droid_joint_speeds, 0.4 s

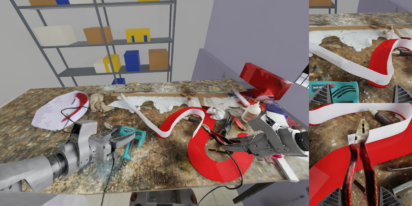R joints -139 -60 59 -142 60 -54 18, 212 -303 133, 47 33 -82, 57 -82 -1, 51. L joints 129 12 -37 -169 -39 54 -20, 205 183 218, 77 -40 -50, -38 -91 15, 87. Base. Camera -103 25 629, 79 5 -62, 4 -100 -3

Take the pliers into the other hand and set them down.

[0.01, -0.87, -0.12, 0.46, -0.43, 0.56, 0.83, 0.92, -0.29, 0.65, -0.11, 0.10, -0.14, 0.23, -0.20, 0.40, 0.000, 0.000, 0.000]
